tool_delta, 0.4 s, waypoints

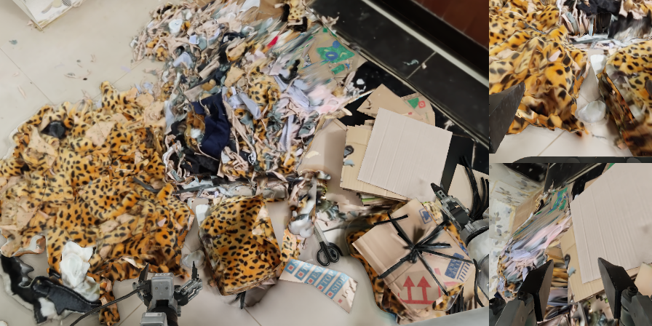R 457 939 310, -22 48 85, 59 76 -27, 43. L -168 970 149, -5 59 80, 100 2 4, 101. Camera 1181, 0 93 38, 100 0 0

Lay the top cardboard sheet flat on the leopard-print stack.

R597560513499508555499
